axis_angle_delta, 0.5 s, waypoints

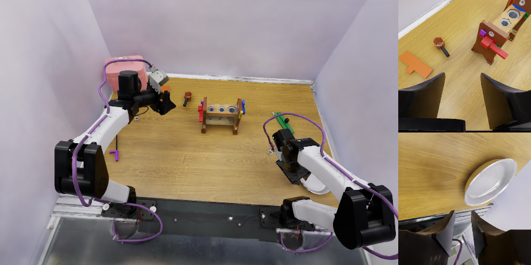R 141 -356 65, 11 -44 -89, 44 -79 44, 29. L 389 182 205, 63 -68 -37, -73 -68 0, 62. Camera -171 36 843, 54 2 -84, 6 -100 2

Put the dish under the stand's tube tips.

right position: -0.7 -1.3 -0.7; rotation: -0.89 0.45 0.11 3.6; gripper: 3.0
left gripper: 6.1
